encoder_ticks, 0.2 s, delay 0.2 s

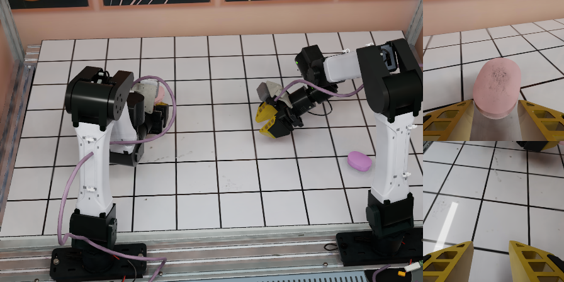R joints 15 109 65 -32 -54 -76, 315 -78 86, -9 82 -57, 99 13 4, 35. L joints -15 114 29 67 1 1, 424 192 63, 92 -25 -30, -27 -96 -2, 38. Camera -672 116 1124, 67 -5 -74, -7 -100 0
2221,3286,2789,1682,1433,1184,35,1876,3341,2383,2807,2054,2064,38

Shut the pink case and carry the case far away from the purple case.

2221,3286,2789,1682,1433,1184,36,1976,3379,2444,2749,2068,2053,27
